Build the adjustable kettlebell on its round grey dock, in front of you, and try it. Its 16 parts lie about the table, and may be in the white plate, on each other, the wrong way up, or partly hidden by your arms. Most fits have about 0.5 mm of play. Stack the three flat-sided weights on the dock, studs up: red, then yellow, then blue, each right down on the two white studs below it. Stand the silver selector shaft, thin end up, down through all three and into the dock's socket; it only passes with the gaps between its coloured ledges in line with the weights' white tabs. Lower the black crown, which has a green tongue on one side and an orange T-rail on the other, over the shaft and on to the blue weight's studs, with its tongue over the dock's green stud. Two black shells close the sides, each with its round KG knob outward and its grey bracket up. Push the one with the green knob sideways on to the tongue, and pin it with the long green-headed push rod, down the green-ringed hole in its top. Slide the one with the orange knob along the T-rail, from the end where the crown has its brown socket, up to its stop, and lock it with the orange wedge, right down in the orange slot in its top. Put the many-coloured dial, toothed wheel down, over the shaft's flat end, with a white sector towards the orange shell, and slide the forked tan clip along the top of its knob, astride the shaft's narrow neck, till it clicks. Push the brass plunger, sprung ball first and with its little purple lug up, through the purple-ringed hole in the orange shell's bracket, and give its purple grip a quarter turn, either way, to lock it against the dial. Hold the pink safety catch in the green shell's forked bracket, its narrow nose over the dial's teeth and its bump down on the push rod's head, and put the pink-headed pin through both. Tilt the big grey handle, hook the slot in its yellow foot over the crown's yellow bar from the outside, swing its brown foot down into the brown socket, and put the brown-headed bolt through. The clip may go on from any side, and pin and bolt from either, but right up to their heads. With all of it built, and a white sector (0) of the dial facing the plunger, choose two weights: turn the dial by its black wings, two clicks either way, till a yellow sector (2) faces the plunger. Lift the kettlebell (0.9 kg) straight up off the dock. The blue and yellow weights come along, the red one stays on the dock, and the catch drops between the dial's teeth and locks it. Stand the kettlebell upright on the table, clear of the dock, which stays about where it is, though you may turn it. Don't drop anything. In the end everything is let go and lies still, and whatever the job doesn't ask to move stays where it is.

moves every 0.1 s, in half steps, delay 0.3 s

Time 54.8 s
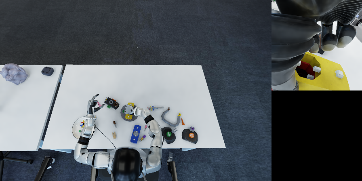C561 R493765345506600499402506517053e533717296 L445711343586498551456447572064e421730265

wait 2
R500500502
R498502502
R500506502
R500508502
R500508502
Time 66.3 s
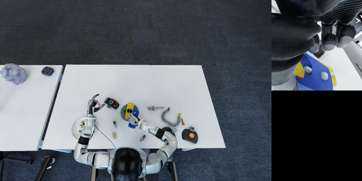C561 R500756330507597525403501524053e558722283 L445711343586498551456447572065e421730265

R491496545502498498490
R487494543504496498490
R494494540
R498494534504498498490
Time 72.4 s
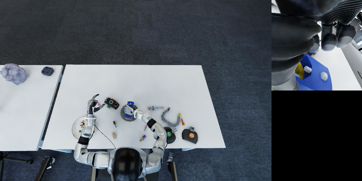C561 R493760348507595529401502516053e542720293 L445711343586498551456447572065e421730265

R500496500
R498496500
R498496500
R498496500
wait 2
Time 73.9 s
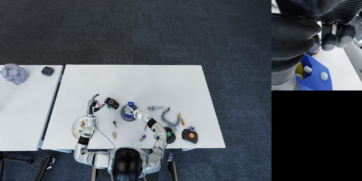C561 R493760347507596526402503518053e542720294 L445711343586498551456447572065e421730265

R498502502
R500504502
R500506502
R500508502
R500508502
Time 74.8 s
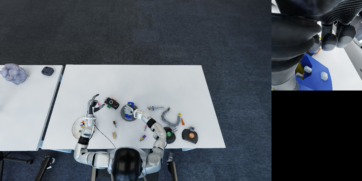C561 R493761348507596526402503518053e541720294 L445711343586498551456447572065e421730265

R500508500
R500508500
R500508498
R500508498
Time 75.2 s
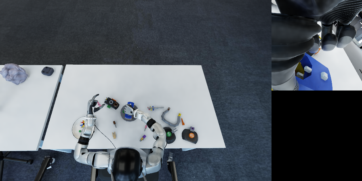C561 R493761348507596526402502518053e541720294 L445711343586498551456447572065e421730265

R500506498
R502506498
R502506498
R500506498
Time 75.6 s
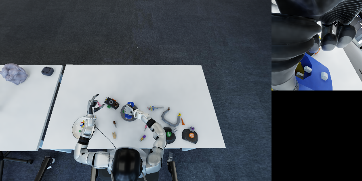C561 R492761348507596527402502518053e541720294 L445711343586498551456447572065e421730265

R500506498
R502506498
R502506498
R500506498498500500514
R500506498
R502506498
R500500500500500500494
R500496502502500502492
R500496504
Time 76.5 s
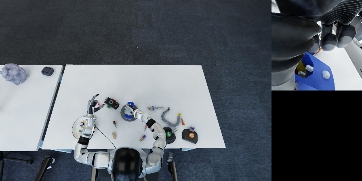C561 R493763348507596526402503517058e541721294 L445711343586498551456447572065e421730265

R500496502
hold
hold
R500498502500500500510
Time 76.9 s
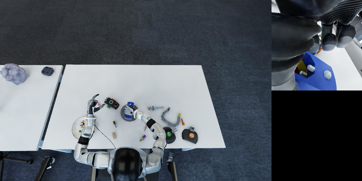C561 R493763347507596526401502517056e541721293 L445711343586498551456447572065e421730265

R502498504500500500510
R502488504
R500476502
R498458500
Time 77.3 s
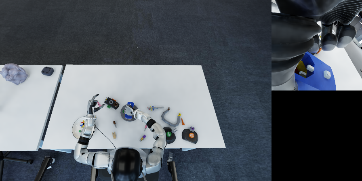C561 R493763348506596526402502517058e541721294 L445711343586498551456447572065e421730265

R496448498
R494462498
R494482498
R498494498
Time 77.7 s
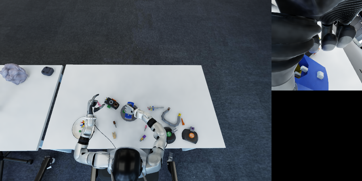C561 R494758348507596526402503517059e542719294 L445711343586498551456447572065e421730265

R498494500
R496494500
R498496500
hold
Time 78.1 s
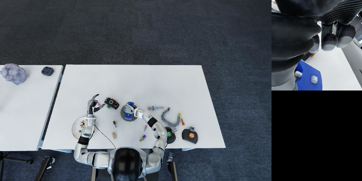C561 R493755348507596526402503517059e543717294 L445711343586498551456447572065e421730265

hold
hold
hold
R515496509500512506500
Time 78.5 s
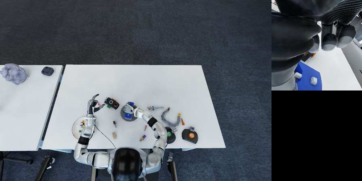C561 R493755348507596526401502517059e543717294 L445711343586498551456447572065e421730265

R531492518501524510500
R556492529499542520489
R572494534498554526489
R586500535496564530487
R592504532496568530491
R600512526494568530489
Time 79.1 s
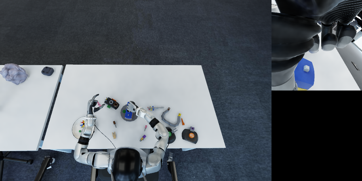C561 R500754352505597525406496534056e546719292 L445711343586498551456447572065e421730265

R606516522494570530492
R611524513496570530495
R617530507496572528500
R618534497496570526500
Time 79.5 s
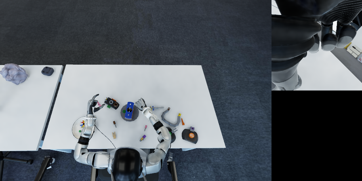C561 R517756357497598521429483569037e550724288 L445711343586498551456447572065e421730265

R618536489496568526500
R601538484497558522500
R583536485497550518500
R550540493499530510500
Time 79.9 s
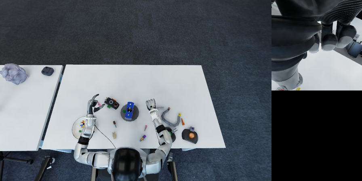C561 R537761358488597520468477592034e553728283 L445711343586498551456447572065e421730265

R524548501500514502500
R510538499
R508520498
R502506498
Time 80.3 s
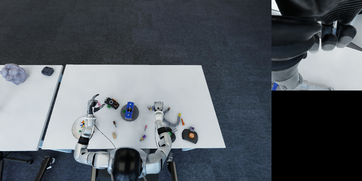C561 R549767357483596523496476597034e552731281 L445711343586498551456447572065e421730265

R498504498
R498504498
R498504498
hold
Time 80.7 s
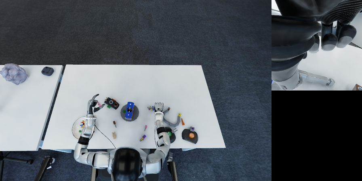C561 R551770357484596523498476597034e551732281 L445711343586498551456447572065e421730265

hold
hold
hold
hold
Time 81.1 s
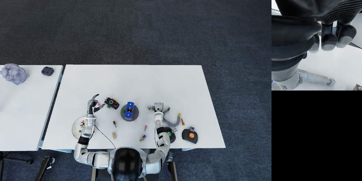C561 R550771357484596523497476597034e551732281 L445711343586498551456447572065e421730265

R498510502
R496518504
R498524504
R500524506
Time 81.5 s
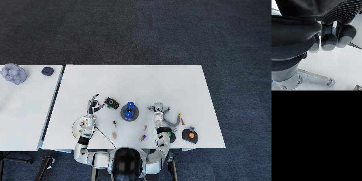C561 R550771357485596523496476597034e550732282 L445711343586498551456447572065e421730265

R498520508500500500486
R498516508498500500487
R500510504498500500479
R500504500498500500483
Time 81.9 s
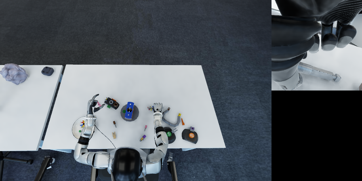C561 R549775357485596523496476597029e547733283 L445711343586498551456447572065e421730265

R500502500500500500491
R500502498498500500491
R500502498498502502491
R498492498
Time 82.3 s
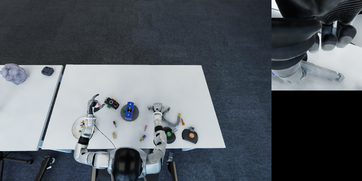C561 R549776358485596523496476597014e545732285 L445711343586498551456447572065e421730265

R500482500
R498464500
R498454500
R496466500
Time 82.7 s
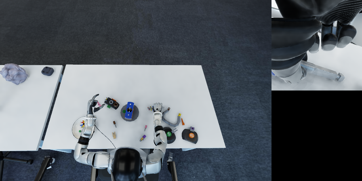C561 R549775358485596522496477597013e546732285 L445711343586498551456447572065e421730265

R492482502
R498494502
R502496502
R500496502
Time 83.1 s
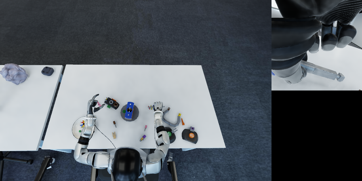C561 R549770358485596522496478597013e550731283 L445711343586498551456447572065e421730265

R502496502
R502496502
hold
hold
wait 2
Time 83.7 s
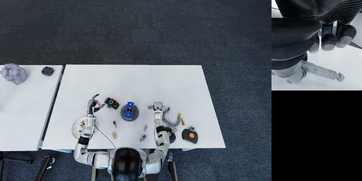C561 R549769358485596522496477597013e550731283 L445711343586498551456447572065e421730264

R496484492497498514491 L521502489512498505500
R491470485492498529491 L541504477523496509500
R476456473483498551491 L577514455541502520483
R464448468474498566491 L602520440552508529483
R458442463466502574491 L616534431556526533481
R455438459461504577491 L622542426554540535488
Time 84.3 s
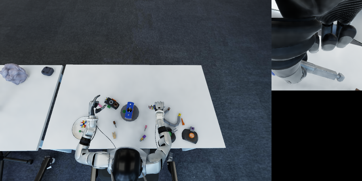C561 R550766356476595519499480598013e553730281 L449711341585496553456440566063e422732264

R453440455457508575491 L612558429544556531486
R453440453454512571491 L608562427536564528491
R451444451452516567491 L596566430526572524500
R453446449450518565491 L590568430517576521500
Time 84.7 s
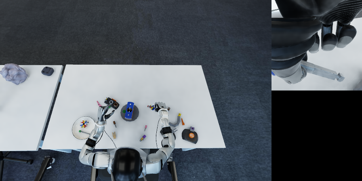C561 R544758350440580502507503600013e557728280 L466717330592496539476415547036e427737264

R453452449448520565491 L580570433507576520500
R449456447448522565491 L572572433499574518500
R449462447450524565491 L560564440493566516500
R449464447450526565491 L551554445489558515500
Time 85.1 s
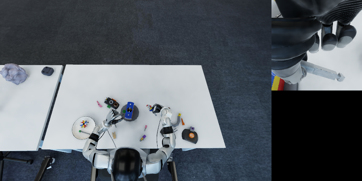C561 R537749341413549491511536593013e558727280 L483726319600506499506406534029e431738272

R451472445452528565491 L537534448491536511500
R451474445454528567491 L531516448494516504500
R453476445458530569491 L520502465
R455476449462530570491 L513490485
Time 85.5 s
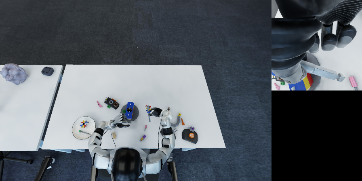C561 R529744332401512498506565576013e557728279 L493735310592515463527408529029e437738281

R461482450470526574491 L506494496
R474484468481518547491 L504496498
R476484467483520547491e517516449 L502496498
R470486462481522555491e504528434 L502496498
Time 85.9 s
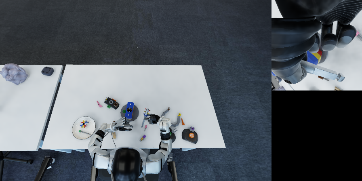C561 R521741323405473519488581558013e554736274 L495737305590516459530409529029e437739279

R452476441479524581491e465554412 L502496498
R452468437486528597491
R463464446496528596491
R480478465505528584491
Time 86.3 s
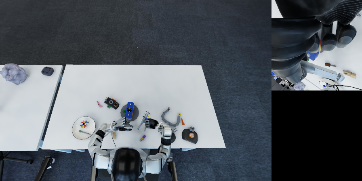C561 R517744318418454536476583551013e550742266 L496736305590515458529409529029e437739278

R480486467507524582491e441512415
R480492471511518575491e448504435
R480494475513516573491
R483498479512512561491
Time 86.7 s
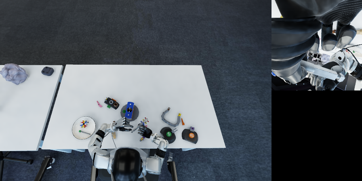C561 R511741310462423551445563555013e538751249 L496736305590515458529409529029e437739278

R485502477511508553491
R489500483508504534491
R489500489503500518491
R491498491500498508491
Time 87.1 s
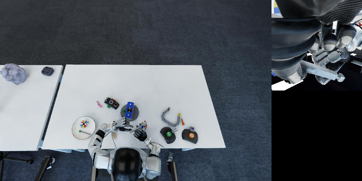C561 R509741306500412547433535566013e530751241 L496736305590515458529409529029e437739278

R491496491498498508491
R491496491500498508491
R492496493500498508491
R494494494500498506491
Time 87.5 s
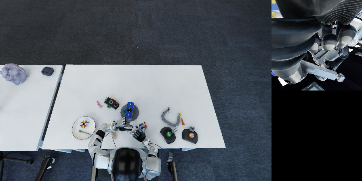C561 R508741305508411545432529568013e528751240 L496736305590515458529409529029e437739278

R498498496
hold
hold
hold
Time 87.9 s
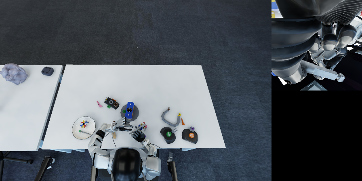C561 R507741305509411545431527567013e527751240 L496736305590515458529409529029e437739278

hold
L505498492
L509498481
L507498484
L507496486498500500500
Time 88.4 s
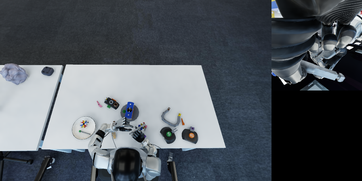C561 R507741304510412546431526567013e527751239 L496736304590515458529409529029e437739278

L507498488
L507498484
L503498488
L505498488500500500487
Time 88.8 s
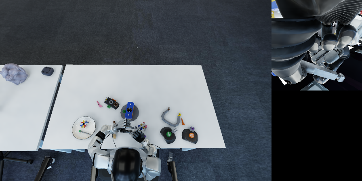C561 R507741304510412546431527567013e527751239 L497736302590515458529409530029e437740276

L507498490500500500487
L507500490498500500495
L504500492498500500486
L502500496498500500486
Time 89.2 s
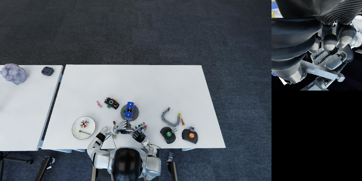C561 R507741304510412546431527567013e527751239 L499735299590515458529409530019e436741274

L500498500500500498493
L500498500500500498493
L500498500500500498493
hold
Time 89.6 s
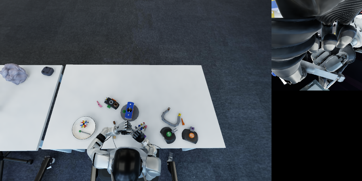C561 R507741304510412545430526567013e527751239 L499735298589515458530410531011e436741273

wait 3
R500500500500500500514
hold
hold
R500500500500500500493
R500500500500500500492
hold
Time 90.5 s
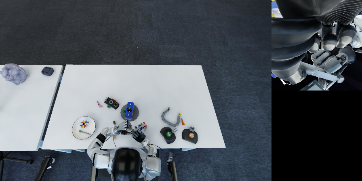C561 R507741304510411545431526567018e527751239 L499735299590513458528409531011e436742273

hold
hold
hold
R502502498500500500515
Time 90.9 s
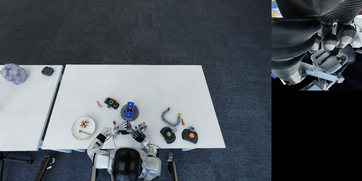C561 R507741304510412545431526567016e527751239 L499735298590513458528409531011e436742273

R502504496500500500515
R499508488500500500507
R497512484
R497516478
R495518476
